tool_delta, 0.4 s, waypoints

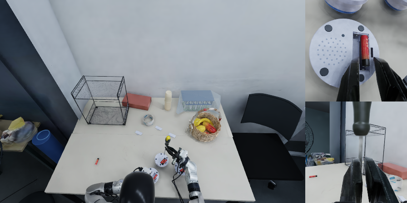R 59 814 419, -76 -40 51, 57 -2 82, 4. L -23 953 292, 58 68 45, 76 -26 -59, 17. Camera 1000, -2 72 70, 100 3 0

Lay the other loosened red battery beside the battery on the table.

R500500500500500500496 L499500499500500499495
